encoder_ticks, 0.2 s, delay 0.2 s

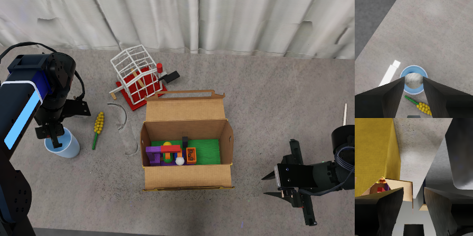R joints -13 92 59 -70 -43 -112, 242 -193 241, -3 70 -71, -100 -5 0, 29. L joints 3 124 101 -74 -29 65, 383 359 210, -16 49 -86, 91 41 6, 30. Camera 138 -3 873, 39 2 -92, 2 -100 -2
1901,3093,2714,1253,1564,777,29,2084,3454,3196,1206,1713,2785,30

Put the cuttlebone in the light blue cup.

1901,3093,2714,1253,1564,777,29,2084,3497,3243,1168,1671,2822,0
